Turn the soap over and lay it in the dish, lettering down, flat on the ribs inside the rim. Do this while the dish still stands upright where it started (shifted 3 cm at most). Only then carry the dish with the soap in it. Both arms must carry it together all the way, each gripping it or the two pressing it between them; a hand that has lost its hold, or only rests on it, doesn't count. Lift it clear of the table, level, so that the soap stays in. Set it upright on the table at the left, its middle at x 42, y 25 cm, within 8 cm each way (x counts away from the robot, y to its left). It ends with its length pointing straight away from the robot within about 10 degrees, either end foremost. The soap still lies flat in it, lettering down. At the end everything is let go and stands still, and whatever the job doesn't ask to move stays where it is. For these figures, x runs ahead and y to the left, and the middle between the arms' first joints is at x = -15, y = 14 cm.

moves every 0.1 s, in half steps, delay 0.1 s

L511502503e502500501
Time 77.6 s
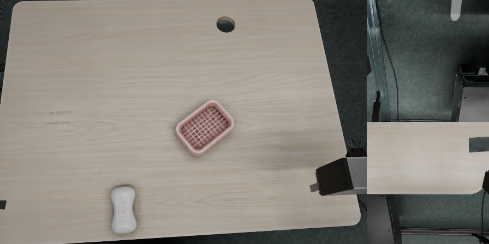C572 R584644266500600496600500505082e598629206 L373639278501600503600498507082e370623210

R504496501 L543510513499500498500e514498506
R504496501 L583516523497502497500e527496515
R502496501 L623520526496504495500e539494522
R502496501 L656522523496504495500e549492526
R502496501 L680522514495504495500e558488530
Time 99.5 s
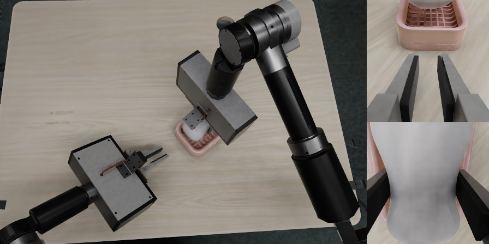C572 R523656301498600498438500578040e576612238 L502658285569551551561496421010e391637181

R504502501 L504504493501500502495
R502502501 L504504493501500502495
R504502501 L506504492501500502500
R504502501 L505502495
L506502492
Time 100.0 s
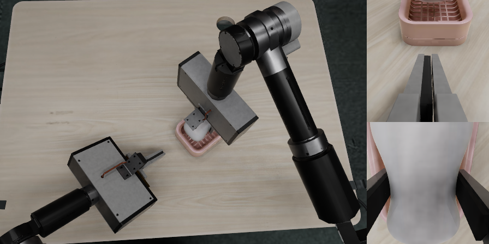C572 R524656302499600499437500578040e577612237 L501659285567553553563499422000e392637180

L504504493501500502500
L504504493
Re491504496 L506502492e494500502
Re491504496 L505502495
L505502495
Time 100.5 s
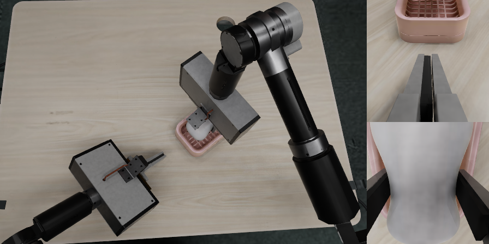C572 R525657302500600499437500578040e577613237 L502659284566553553563499423000e393637179

L505500495
L505500496
L505500496
L503500497
hold
hold
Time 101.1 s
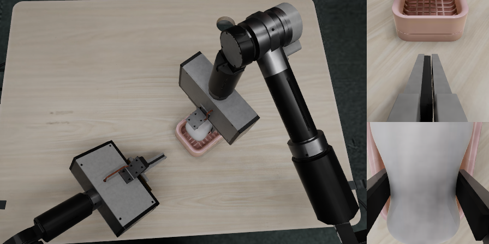C572 R525657302500600499437500578040e576613237 L502660283566553553563499422000e393637179

hold
R500510500
R500518500
R500518500
R500518500
R502514499
R501512498
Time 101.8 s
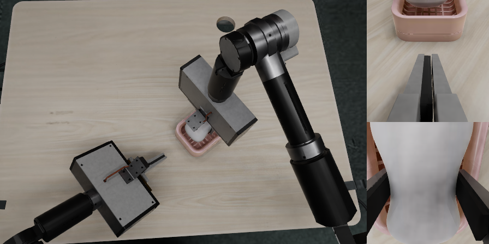C572 R525661302499600499437500578040e576614236 L502660283566553553563499422000e392637179

R500510500
R500510500
R500506500500500500514
R500500500500500500506
hold
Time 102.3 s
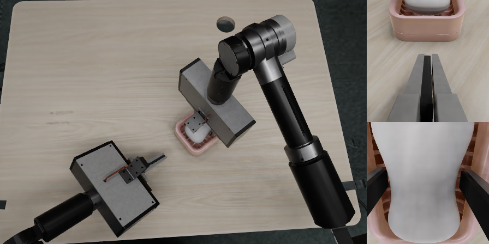C572 R525663302499600499437500578049e576614235 L502660283566553553563499422000e392637179

hold
hold
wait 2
R500492500
R500482500
R500478500
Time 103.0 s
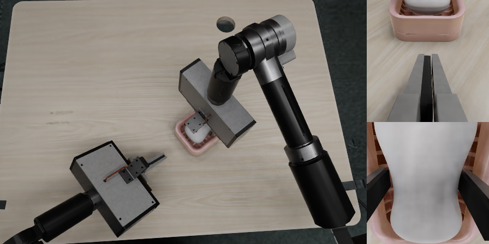C572 R525662302500600499437501578046e576614235 L502660283566553553563499422000e392637179

R500476500
R501478502
R501478502
R503478503
R504478505
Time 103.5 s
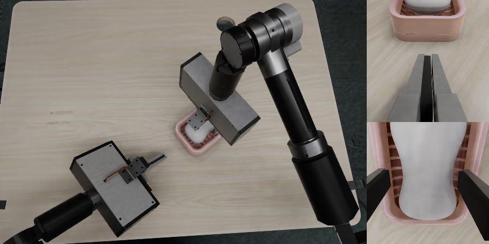C572 R525656302500600499437501577046e576613237 L502660283566553553563499422000e392637179

R506478507
R508480508
R504490505
hold
hold
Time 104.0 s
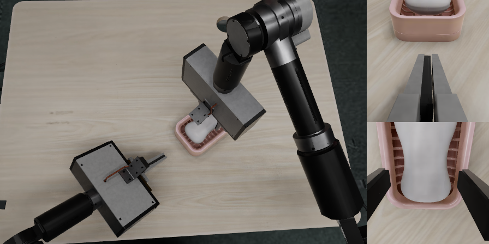C572 R526652303500600499437501578046e577611239 L502660283566553553563499422000e393637179

hold
R510502507505500503495 L503502503
R519504516512500505495 L507504504
R521506517512500505492 L508504506
R521508515510500507495 L508504506
R521506515512502507492 L508504506
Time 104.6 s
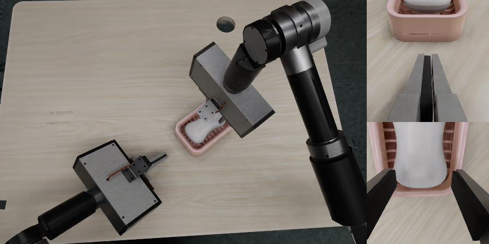C572 R529652306496600507437492577038e581613236 L503661284566554553563499422000e393637180

R523508514512502505495 L508504508
R521508515510500507492 L508502508
R521508515512500507495 L508502506
R523506516512502505492 L506504507e495498514
R523506514510500506495 L507506509e494496516
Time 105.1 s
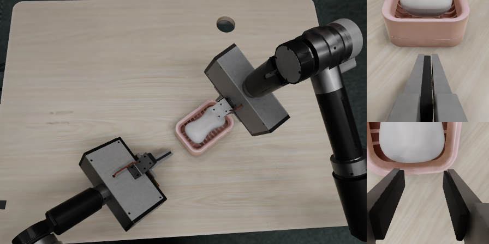C572 R534654311489598519439479576024e589618230 L505662286566553553563499422000e395636182

R521508515512500507492 L508504508
R521510515512502507495 L508504506
R517516510512500507493 L508502506
R512522507515500508495 L508504506
R509528502513502509500 L508504508
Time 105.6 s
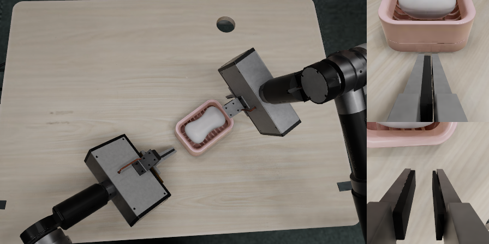C572 R539657315482593531441465573011e596622223 L507663287566554553562499422000e396635184

R506530498510502507500 L508502508
R501530498512500505500 L508502506
R499528496512500505500 L508504506e496496516
R495526491508500506500 L508504508e497496518
R492524488505500505500 L508502508
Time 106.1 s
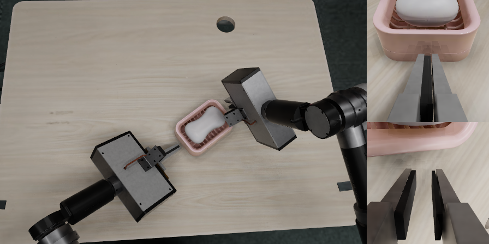C572 R539664316476588542445452568010e600627212 L510664290566553553563499422000e397635187

R494514493 L505500503
R492504492 L505498505
R489500491 L511500509
R489500491 L511500509
R490502493 L508500508
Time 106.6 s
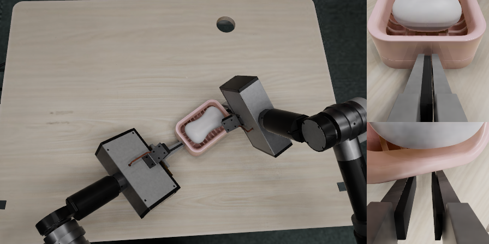C572 R538665314475586544445450567010e600629209 L512665291566554553562500422000e398634189

R490502493 L508498508
R490500493 L508498506e498496515
R492494494 L505490503e492496515
R492488492 L502480501
R490482494 L502474499
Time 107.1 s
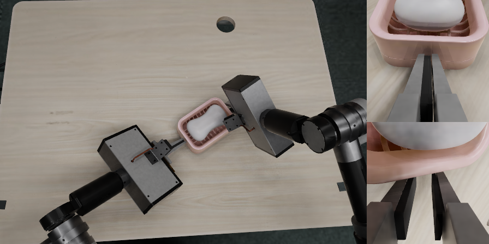C572 R539664315478586545446450568010e600629209 L512665293565555553563500422000e399633192

R491478496 L502470499
R493478496 L504466501
R493478496 L504466501
R493488498 L504478501
R493498498 L505490503
